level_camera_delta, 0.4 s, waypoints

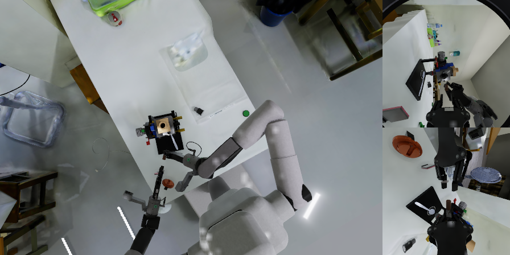R -125 1160 -53, -71 66 24, -66 -74 8, 12. L -151 1171 -136, 22 -10 97, 6 -99 -12, 26. Camera 1318, -1 100 5, 100 1 0

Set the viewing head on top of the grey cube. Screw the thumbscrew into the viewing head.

R497499495500499503488 L511494545499500500501
